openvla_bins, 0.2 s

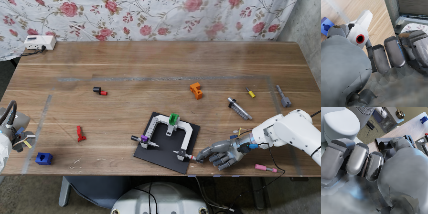R 134 186 838, -90 40 -16, -11 -57 -81, 13, tips -47 -143 236, -47 -164 236, -18 -133 140, 0 -134 138, 15 -145 126. L -465 107 758, -54 52 66, -28 -85 45, 42, tips -65 139 221, -67 193 221, -27 150 121, -12 153 121, 8 162 108. Camera 866, 0 -55 -84

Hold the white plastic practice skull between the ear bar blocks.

128 128 128 128 128 128 0 128 128 128 128 128 128 128 128 128 128 128 128 128 128 128 148 124 125 129 140 149 0 128 128 128 128 128 128 128 128 128 128 128 128 128 128 128
